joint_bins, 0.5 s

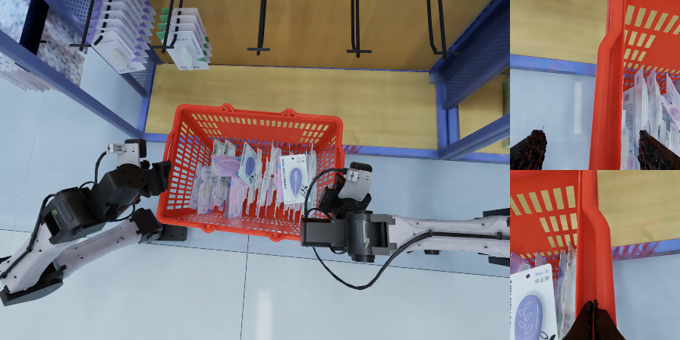R joints 90 88 80 -79 50 101, 129 -130 241, 77 2 -64, -13 -97 -19, 4. L joints -53 42 63 -76 -24 -48, 154 312 265, 64 -17 -75, -4 -98 19, 62. Camera -6 2 978, 20 9 -97, 2 -100 -9

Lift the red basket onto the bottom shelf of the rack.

129 128 126 132 126 127 0 133 124 107 148 135 138 167
